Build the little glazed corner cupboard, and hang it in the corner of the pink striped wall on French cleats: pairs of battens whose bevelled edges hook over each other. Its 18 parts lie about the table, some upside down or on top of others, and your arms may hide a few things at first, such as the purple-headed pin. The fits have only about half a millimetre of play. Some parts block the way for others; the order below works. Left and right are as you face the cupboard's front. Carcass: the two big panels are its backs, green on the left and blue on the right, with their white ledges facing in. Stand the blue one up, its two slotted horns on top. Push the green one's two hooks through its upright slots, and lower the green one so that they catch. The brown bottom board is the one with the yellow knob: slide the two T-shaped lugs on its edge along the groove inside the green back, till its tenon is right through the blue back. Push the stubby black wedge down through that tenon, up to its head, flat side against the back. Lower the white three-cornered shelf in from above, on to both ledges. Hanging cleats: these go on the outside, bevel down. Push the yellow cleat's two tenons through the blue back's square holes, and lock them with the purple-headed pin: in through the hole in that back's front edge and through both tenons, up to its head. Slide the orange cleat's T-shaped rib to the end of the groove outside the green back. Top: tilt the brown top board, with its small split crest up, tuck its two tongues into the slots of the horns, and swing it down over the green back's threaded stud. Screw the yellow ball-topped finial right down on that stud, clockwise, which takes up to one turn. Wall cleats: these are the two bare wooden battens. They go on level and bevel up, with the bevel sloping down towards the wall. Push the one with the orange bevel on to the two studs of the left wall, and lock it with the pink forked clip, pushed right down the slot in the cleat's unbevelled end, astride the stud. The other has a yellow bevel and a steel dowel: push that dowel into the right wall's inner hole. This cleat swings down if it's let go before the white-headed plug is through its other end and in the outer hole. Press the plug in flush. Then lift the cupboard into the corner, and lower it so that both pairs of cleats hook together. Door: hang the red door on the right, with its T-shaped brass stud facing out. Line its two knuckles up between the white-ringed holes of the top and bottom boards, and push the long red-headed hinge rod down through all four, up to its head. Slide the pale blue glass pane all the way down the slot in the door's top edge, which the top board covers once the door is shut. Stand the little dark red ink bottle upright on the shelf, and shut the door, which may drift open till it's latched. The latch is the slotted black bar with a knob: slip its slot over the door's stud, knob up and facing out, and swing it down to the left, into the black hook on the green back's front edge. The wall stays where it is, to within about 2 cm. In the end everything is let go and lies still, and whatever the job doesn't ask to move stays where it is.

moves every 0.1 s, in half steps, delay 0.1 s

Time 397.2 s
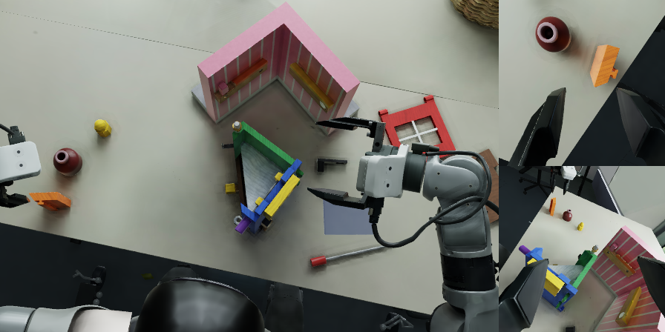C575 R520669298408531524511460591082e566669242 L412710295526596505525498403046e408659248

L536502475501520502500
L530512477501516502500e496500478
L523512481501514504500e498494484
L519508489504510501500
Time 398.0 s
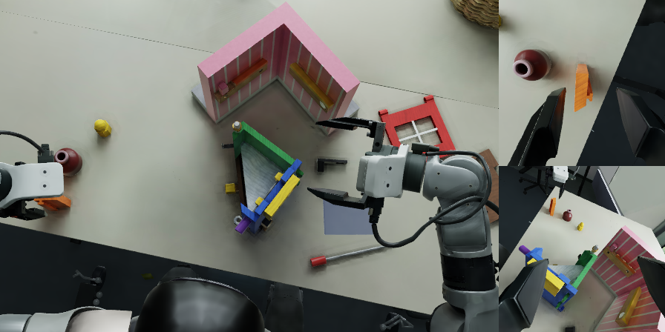C575 R520669298408531524511460591082e566669242 L418712292524597502509500400046e408659245

L504512511499508498500e509478525
L503508509499506498500e510478522
L504504505
L505496509504500494500
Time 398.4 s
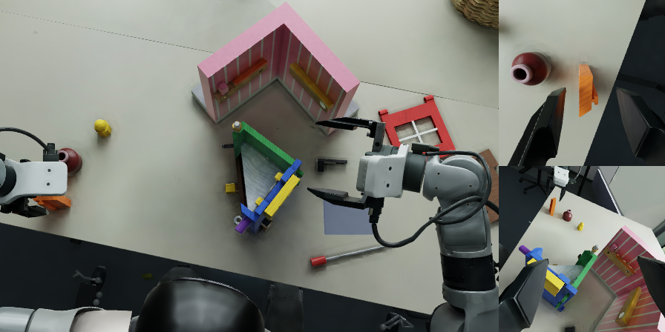C575 R520669298408531524511460591082e566669242 L419714293524597500504499400046e409656249

L502498506
hold
hold
hold
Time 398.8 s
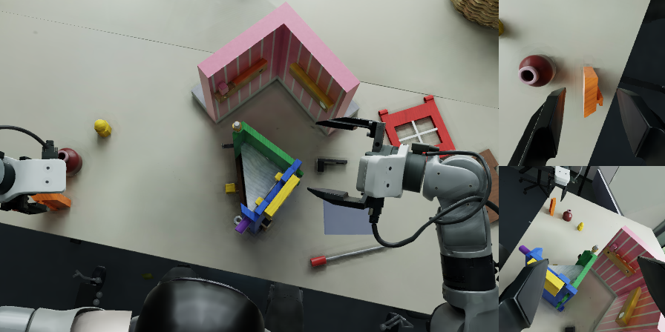C575 R520669298408531524511460591082e566669242 L419714294525597501504500400046e409655249

hold
L504516499498498501500
L508528499
L508530499496500499500
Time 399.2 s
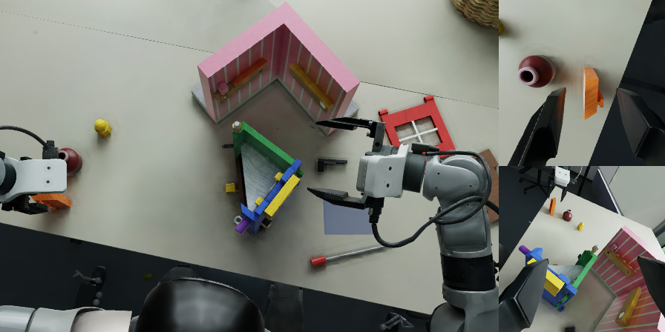C575 R520669298408531524511460591082e566669242 L419716294525597501505500400046e410655250

L508528497
L504524499496498499500
L503522497
L503518497
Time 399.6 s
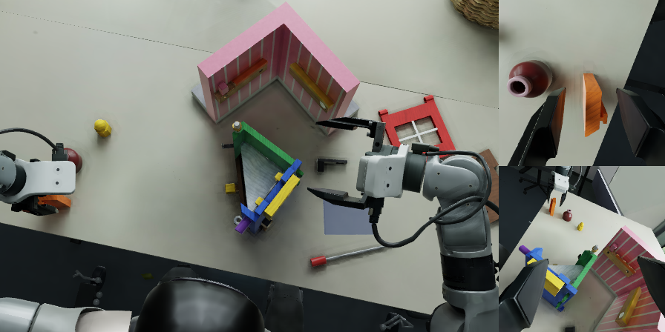C575 R520669298408531524511460591082e566669242 L421720294525597499504498400046e411653253

L503518497
L501514497
L501514497
L501514497
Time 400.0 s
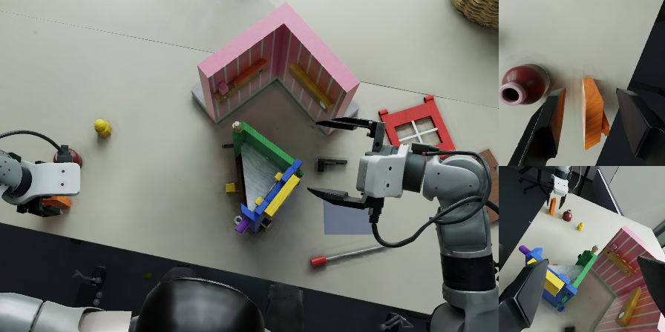C575 R520669298408531524511460591082e566669242 L421722294525597499505498400046e412652256

L501512497
L499506498
L497502499
L497502497
